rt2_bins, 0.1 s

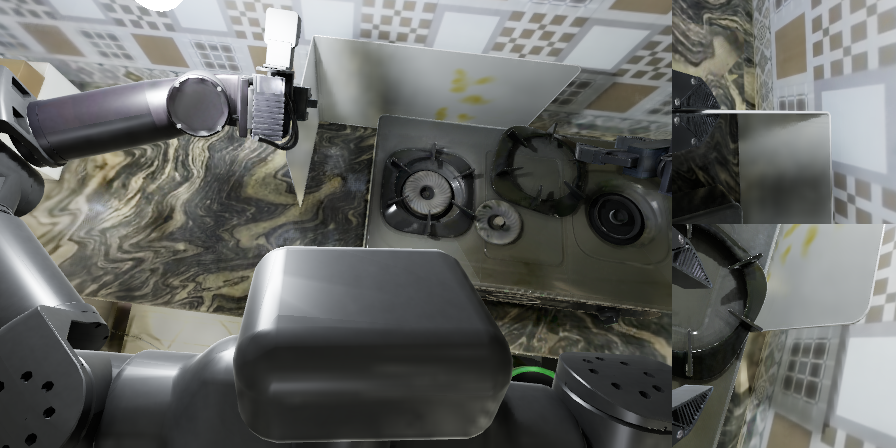R 509 -513 270, 61 17 -78, 26 -97 -1, 86. L 529 122 327, 61 -4 -79, -8 -100 -1, 3. Camera 86 10 959, 28 2 -96, 9 -100 0

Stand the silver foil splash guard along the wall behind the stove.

0 129 126 128 128 128 128 41 127 123 128 128 128 128 255
